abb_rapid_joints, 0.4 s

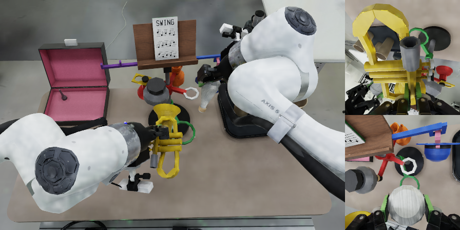R joints 14 -18 11 -115 17 122 19, 491 -122 378, 30 36 -89, 9 -93 -35, 61. L joints -49 -39 -3 -140 20 142 118, 335 34 388, 59 -36 -72, 14 93 -35, 12. Camera -1 -8 982, 54 0 -84, -2 -100 -1
T_ROB_R: MoveAbsJ [13.7,-17.7,10.9,-114.8,16.5,121.5,18.8], vmax, fine, tool0;
T_ROB_R: g_MoveTo 60.9;
T_ROB_L: MoveAbsJ [-48.7,-39.1,-3.5,-140.1,20.2,142.0,118.4], vmax, fine, tool0;
T_ROB_L: g_MoveTo 11.7;

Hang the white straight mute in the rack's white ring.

T_ROB_R: MoveAbsJ [13.3,-17.5,16.3,-120.4,5.5,138.3,18.0], vmax, fine, tool0;
T_ROB_R: g_MoveTo 21.3;
T_ROB_L: MoveAbsJ [-48.2,-38.4,1.4,-133.5,12.1,130.0,115.8], vmax, fine, tool0;
T_ROB_L: g_MoveTo 0.4;
